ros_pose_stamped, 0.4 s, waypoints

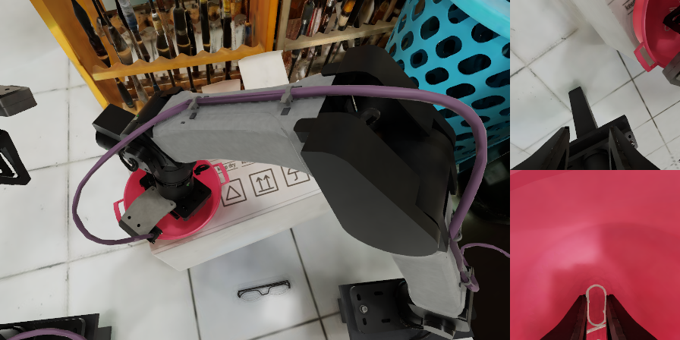R 202 72 17, -11 10 -99, 68 73 0, 12. L 215 267 174, -11 -23 -97, -38 -89 26, 27. Camera 25 -19 539, 42 -10 -90, -11 -99 6
right_pose: {position: {x: 0.2021, y: 0.0722, z: 0.0166}, orientation: {x: -0.365, y: -0.928, z: -0.027, w: 0.067}}
right_gripper: {position: 0.0122}
left_pose: {position: {x: 0.2152, y: 0.2670, z: 0.1743}, orientation: {x: 0.971, y: -0.198, z: -0.032, w: 0.126}}
left_gripper: {position: 0.0271}

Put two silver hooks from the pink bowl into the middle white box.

right_gripper: {position: 0.0000}
left_pose: {position: {x: 0.2151, y: 0.2670, z: 0.1741}, orientation: {x: 0.971, y: -0.199, z: -0.033, w: 0.126}}
left_gripper: {position: 0.0281}
